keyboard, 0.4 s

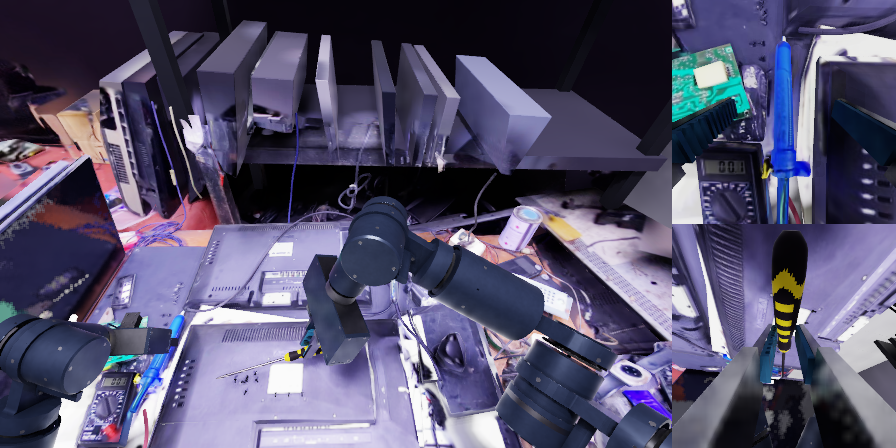R -59 563 273, -38 92 -12, 30 0 -95, 17. L -394 637 319, -1 90 44, 100 0 3, 84. Base. Camera 719, -1 68 73, 100 1 0

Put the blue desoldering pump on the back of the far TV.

R> x10 L> d1 f22 w3 x32
